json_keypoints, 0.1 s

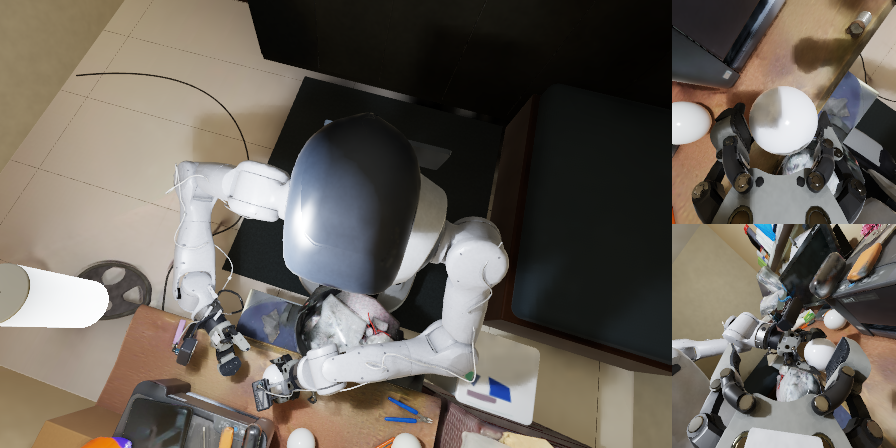R 385 -192 230, 53 84 13, 61 -27 -74, 121. L 411 -110 96, 36 -52 -77, -82 -57 0, 88. Camera 242 15 1123, -30 -10 -95, -30 95 0
{"right": {"points": [321.8, -292.4, 214.4, 342.0, -172.6, 282.2, 428.3, -210.7, 177.9]}, "left": {"points": [367.5, -47.0, 188.1, 366.9, -140.7, 95.7, 455.3, -78.9, 95.5]}}

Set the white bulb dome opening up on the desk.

{"right": {"points": [323.5, -293.9, 214.3, 348.0, -177.7, 286.7, 424.2, -207.5, 172.4]}, "left": {"points": [366.7, -35.5, 217.9, 379.4, -127.4, 131.7, 445.4, -81.4, 130.0]}}
